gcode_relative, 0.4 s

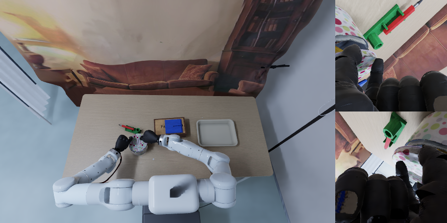R 424 169 110, 5 45 -89, -45 -79 -42, 32, tips 5 -128 190, 5 -168 193, -6 -135 119, 4 -134 105, 26 -135 103. L 407 295 108, 31 -32 -89, 82 -38 42, 31, tips 14 132 192, 18 174 189, -2 143 106, 14 142 90, 39 133 86. Camera -103 27 1410, 50 -2 -87, -4 -100 0

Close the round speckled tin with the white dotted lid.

T1 G91 G1 X0.1 Y8.1 Z-6.4 A0.3 B-0.1 C3.1 S35.1
T2 G91 G1 X-7.6 Y6.7 Z-6.4 A-0.4 B0.0 C3.3 S33.7
